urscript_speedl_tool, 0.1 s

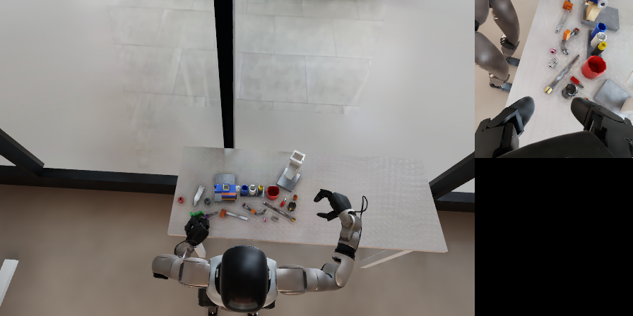R 321 1064 369, -64 77 4, -13 -16 98, 41, tips -13 58 129, -14 108 127, -47 42 59. L -178 1209 362, -37 39 84, 91 -5 42, 12, tips 4 75 122, 6 93 128, 45 42 56. Camera 1254, 1 88 48, 100 -1 0

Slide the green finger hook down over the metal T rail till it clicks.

speedl(in_tool([0.000, 0.000, 0.000, 0.00, 0.00, 0.00]), a=5) # right
rq_move(150) # right
set_thumb([0.000, 0.000, 0.000]) # right
set_index([0.000, 0.000, 0.000]) # right
set_middle([0.000, 0.000, 0.000]) # right
speedl(in_tool([-0.036, 0.007, 0.000, -0.14, 0.19, 0.16]), a=5) # left
rq_move(255) # left
set_thumb([0.000, 0.000, 0.000]) # left
set_index([0.000, 0.000, 0.000]) # left
set_middle([0.000, 0.000, 0.000]) # left
